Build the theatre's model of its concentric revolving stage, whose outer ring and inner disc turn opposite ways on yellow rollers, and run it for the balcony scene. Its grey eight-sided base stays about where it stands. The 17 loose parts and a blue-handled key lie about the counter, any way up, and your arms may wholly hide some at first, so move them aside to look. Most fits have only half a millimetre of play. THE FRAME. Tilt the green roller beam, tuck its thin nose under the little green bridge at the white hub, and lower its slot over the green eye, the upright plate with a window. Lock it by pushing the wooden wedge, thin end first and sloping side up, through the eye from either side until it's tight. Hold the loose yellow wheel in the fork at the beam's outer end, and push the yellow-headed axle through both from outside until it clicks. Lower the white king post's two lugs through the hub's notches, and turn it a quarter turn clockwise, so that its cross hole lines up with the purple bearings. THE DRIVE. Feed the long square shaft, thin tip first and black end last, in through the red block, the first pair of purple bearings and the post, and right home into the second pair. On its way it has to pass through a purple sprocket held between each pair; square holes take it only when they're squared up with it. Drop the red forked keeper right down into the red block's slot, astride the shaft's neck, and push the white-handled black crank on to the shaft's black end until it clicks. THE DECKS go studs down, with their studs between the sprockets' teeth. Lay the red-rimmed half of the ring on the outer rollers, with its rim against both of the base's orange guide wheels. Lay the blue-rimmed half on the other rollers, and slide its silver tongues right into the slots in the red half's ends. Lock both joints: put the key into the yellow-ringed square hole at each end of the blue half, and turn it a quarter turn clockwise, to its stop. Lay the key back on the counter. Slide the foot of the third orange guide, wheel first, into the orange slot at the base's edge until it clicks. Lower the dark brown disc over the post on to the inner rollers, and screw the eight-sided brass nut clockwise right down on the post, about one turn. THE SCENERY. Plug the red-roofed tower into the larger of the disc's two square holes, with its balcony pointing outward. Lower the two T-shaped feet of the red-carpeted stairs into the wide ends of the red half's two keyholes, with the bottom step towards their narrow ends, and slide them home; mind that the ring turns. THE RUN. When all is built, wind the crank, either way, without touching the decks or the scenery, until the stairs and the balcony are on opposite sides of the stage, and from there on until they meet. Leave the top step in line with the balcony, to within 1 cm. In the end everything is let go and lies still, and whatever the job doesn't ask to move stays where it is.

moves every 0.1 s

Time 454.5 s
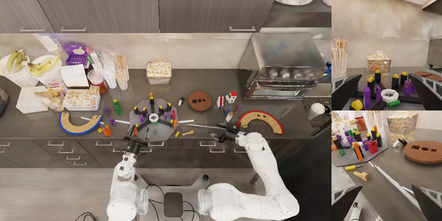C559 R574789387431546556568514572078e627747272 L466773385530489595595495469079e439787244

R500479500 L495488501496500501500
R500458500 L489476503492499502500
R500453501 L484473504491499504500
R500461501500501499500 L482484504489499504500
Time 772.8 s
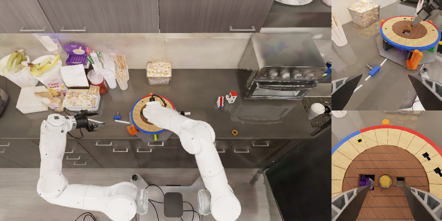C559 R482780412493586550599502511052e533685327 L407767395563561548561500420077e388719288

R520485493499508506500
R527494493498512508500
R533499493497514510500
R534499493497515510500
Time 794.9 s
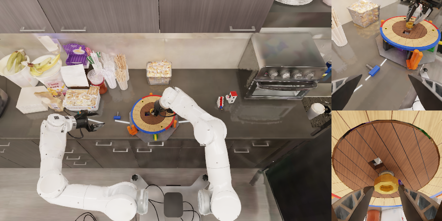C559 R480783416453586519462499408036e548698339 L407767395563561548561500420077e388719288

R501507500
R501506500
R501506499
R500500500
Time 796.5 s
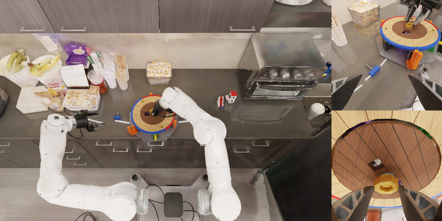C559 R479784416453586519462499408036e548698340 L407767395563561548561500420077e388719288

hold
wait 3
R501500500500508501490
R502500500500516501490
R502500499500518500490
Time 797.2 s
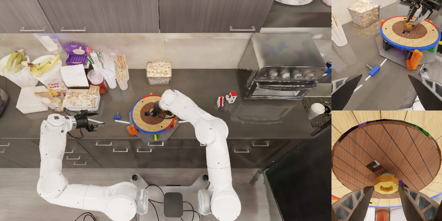C559 R480784416456586526448499415036e549696339 L407767395563561548561500420077e388719288

R502500499500518499490
R501500499500519500490
R500500499500519500490
R501500499499518500490
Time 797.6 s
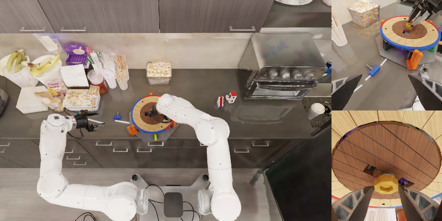C559 R480784416465586537425499434036e549693337 L407767395563561548561500420077e388719288

R500500499499518500490
R500500499500518500490
R499500499500518499490
R499500499500518499490
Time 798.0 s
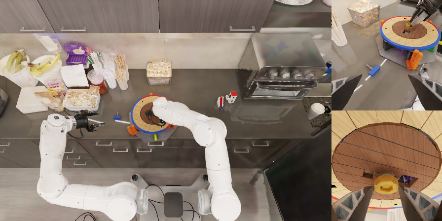C559 R481784416477586545410498457036e546692336 L407767395563561548561500420077e388719288

R499500500500518500490
R499500500500518500490
R499500500500518500490
R498500500500518500490
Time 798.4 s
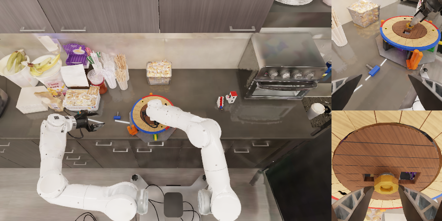C559 R481784416491586549401498484036e540693336 L407767395563561548561500420077e388719288

R498500500500518500490
R498500500500518500490e490514504
R499500500500519500490e490517505
R498501500500519501490
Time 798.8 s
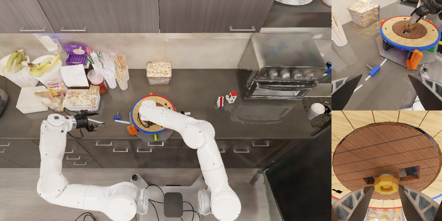C559 R481784416505586550401499512036e535699336 L407767395563561548561500420077e388719288

R498500500500518500490
R499500500500518500490
R499500500500519500490
R498501500500511500490
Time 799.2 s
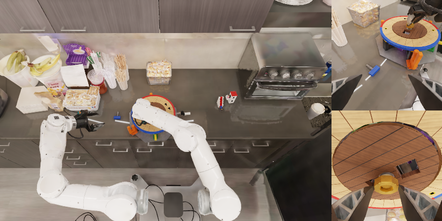C559 R481784416518586547407499537036e528705336 L407767395563561548561500420077e388719288

R498501500e499507502
Re504503503
hold
hold
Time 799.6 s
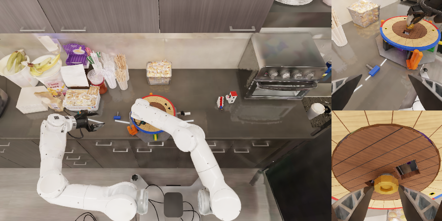C559 R481784416518586547408499538036e527707336 L407767395563561548561500420077e388719288

hold
R501500501500500500518
R501500501500500500518
R500500501500500500515
hold
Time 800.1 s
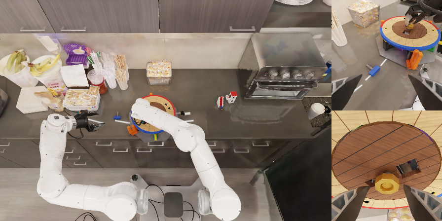C559 R481784416518586547408499538053e528707336 L407767395563561548561500420077e388719288

hold
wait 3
R499501500
R499501500501492500500
R500500500501484500500
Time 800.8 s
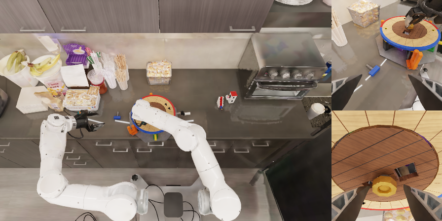C559 R480785416514586549405499530053e530705337 L407767395563561548561500420077e388719288

R503498500500482500500
R503498501500482500500
R503499500500481500500e525491505
R504499501500482499500e525493505
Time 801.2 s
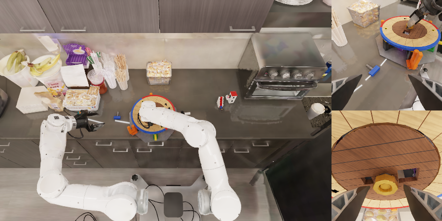C559 R480785416500586551400499502053e539699338 L407767395563561548561500420077e388719288

R502500500499482501500
R501499500500482501500
R504499501500482500500
R503499501500482500500
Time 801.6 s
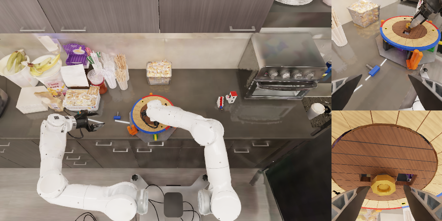C559 R480785416485586549404498473053e547697339 L407767395563561548561500420077e388719288

R504499502500482500500
R503499501500482500500
R504500501500482500500
R503500501500482500500
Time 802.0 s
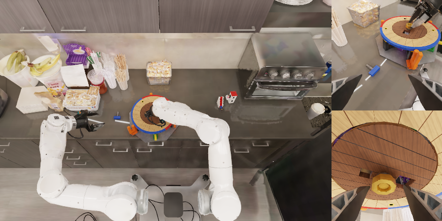C559 R479784415472586542415498447053e552696339 L407767395563561548561500420077e388719288

R504500502500483500500
R503500502500483500500
R504500502500482500500
R503500502500482500500
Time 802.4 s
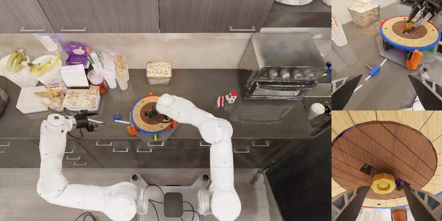C559 R479784415461586533434498425053e555697340 L407767395563561548561500420077e388719288

R504500503500483500500
R503500502500482500500
R503501502501482500500
R502501502501482500500
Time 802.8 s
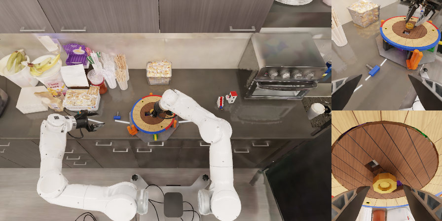C559 R480784415453586521457499410053e555700341 L407767395563561548561500420077e388719288

R502501502500490499500
R502501503
hold
hold
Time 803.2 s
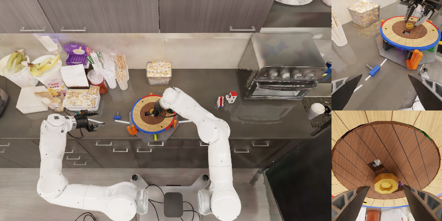C559 R480784416453586519462499408053e553701341 L407767395563561548561500420077e388719288

R501500500500500500460
R500500500500500500460
R500500500500500500462
R500500500500500500465
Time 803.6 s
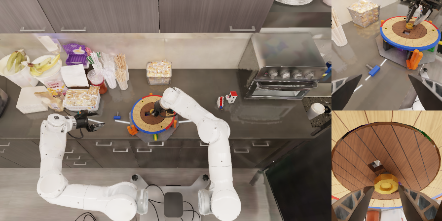C559 R480784415453586519462499407036e553701341 L407767395563561548561500420077e388719288

R500500500500500500465
R500500500500500500465
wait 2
R500500500500509500490
R500500501500517500490
R501500499500518500490
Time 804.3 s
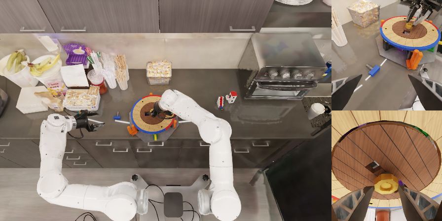C559 R480784416456586526447499415036e554699341 L407767395563561548561500420077e388719288

R501500499500518500490
R501500499500518500490
R500500500500518500490
R500500499500519500490
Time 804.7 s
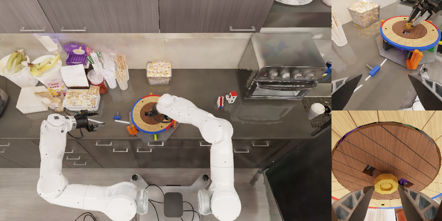C559 R480784416465586537425498433036e555697340 L407767395563561548561500420077e388719288

R500500499500519499490
R500500499500518499490
R500500500500518500490
R500500500500518500490
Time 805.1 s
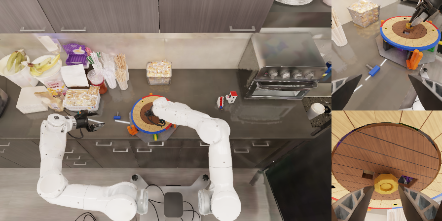C559 R481784416477586545410498457036e552697339 L407767395563561548561500420077e388719288

R499500500500518499490
R499500500500518499490
R499500500501518500490
R499500500501518500490
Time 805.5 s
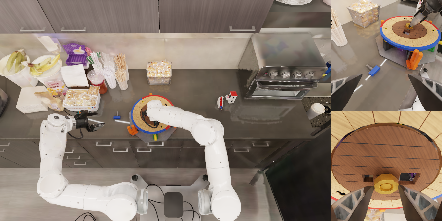C559 R481784416490586550401498484036e546698339 L407767395563561548561500420077e388719288

R499500500500519500490
R499500500500519500490
R499500500500518500490
R499500500500518500490
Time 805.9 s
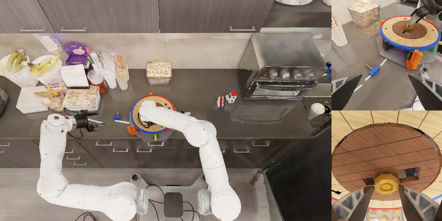C559 R481785416505586550401499512036e538702339 L407767395563561548561500420077e388719288

R499500500500519500490
R499500500500519500490
R498500500500519500490
R498499500500511500490
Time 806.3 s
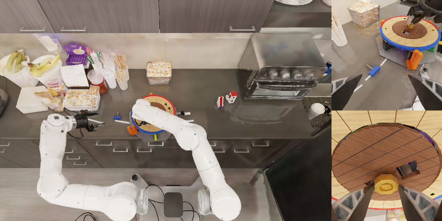C559 R481785416518586547407499537036e530708337 L407767395563561548561500420077e388719288

hold
hold
hold
hold
R500500500500500500518
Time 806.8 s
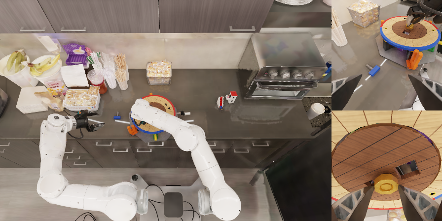C559 R481785416519586547408499539037e528709337 L407767395563561548561500420077e388719288

R500500500500500500518
R500500500500500500515
hold
hold
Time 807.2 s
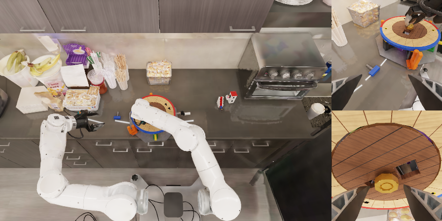C559 R481784416519586547408499539053e529708337 L407767395563561548561500420077e388719288

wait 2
R500501500
R500502500
R500502500500492500500
R500501500500483500500
R503499501500481500500
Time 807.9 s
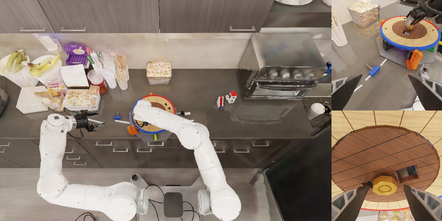C559 R480785416510586550403499523053e533705338 L407767395563561548561500420077e388719288

R503499501500482500500
R503500500500482500500
R503500500500481500500
R503499500500481499500
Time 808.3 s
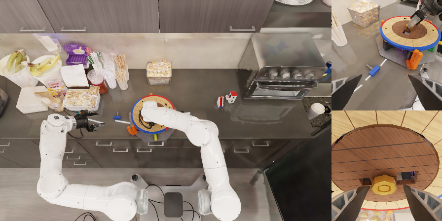C559 R480785416496586551400499494053e542700339 L407767395563561548561500420077e388719288

R503499501500482499500
R503500501500482500500
R504500501500482500500
R504499500500482500500
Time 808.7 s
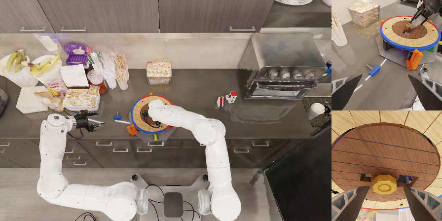C559 R480785416482586548406499466053e548697339 L407767395563561548561500420077e388719288

R503499500500482500500
R503500501500482500500
R503500501500482500500
R503500501500482500500
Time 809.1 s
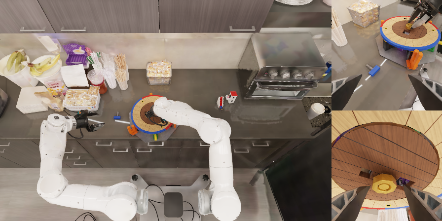C559 R479785415469586541419499441053e553697340 L407767395563561548561500420077e388719288

R503500501500483500500
R504501501499483500500
R503501501499482500500
R503500503500482500500
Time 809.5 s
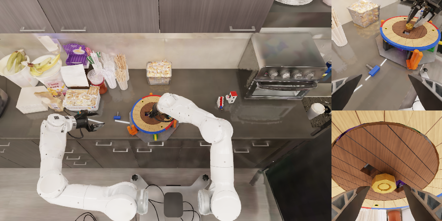C559 R479785415459586530439498421053e555698340 L407767395563561548561500420077e388719288

R503500502500482500500
R502501502500482500500
R502501502501482499500
R502501502501491499500
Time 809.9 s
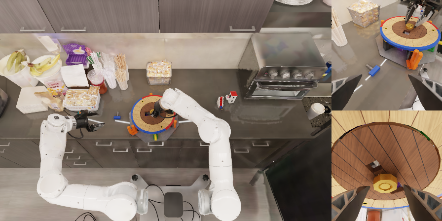C559 R480784415453586519461499408053e554701341 L407767395563561548561500420077e388719288

R501501502
hold
hold
R501501499499500500460
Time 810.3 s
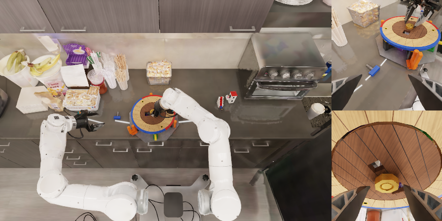C559 R480785416453586519462499408046e553701341 L407767395563561548561500420077e388719288

R501501499499500500460
R500500500500500500462
R500500500500500500465
R500500500500500500465
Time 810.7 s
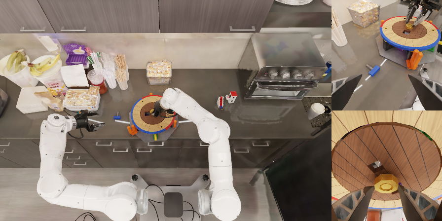C559 R480785416453586519462499408036e554701341 L407767395563561548561500420077e388719288

R500500500500500500465
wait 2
R500500500500508500490
R500500500500516500490
R501501499500518500490
R501500499500518500490
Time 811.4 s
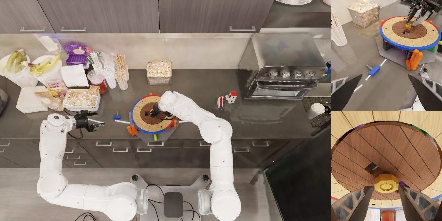C559 R480785416458586529442499419036e555699341 L407767395563561548561500420077e388719288

R501500499500518500490
R501500499500518500490
R501500499500519499490
R500500499500519499490
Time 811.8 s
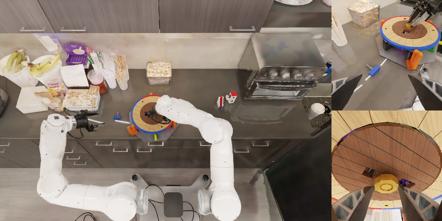C559 R480785416468586540421499439036e555698340 L407767395563561548561500420077e388719288

R499500499500518500490
R499500499500518500490
R500500499500518499490
R499500499500518499490
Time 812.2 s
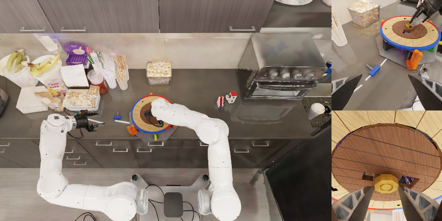C559 R481785416481586547407499464036e550698340 L407767395563561548561500420077e388719288

R499500500500518500490
R498500500500518500490
R499500500500518500490
R498500500500518500490
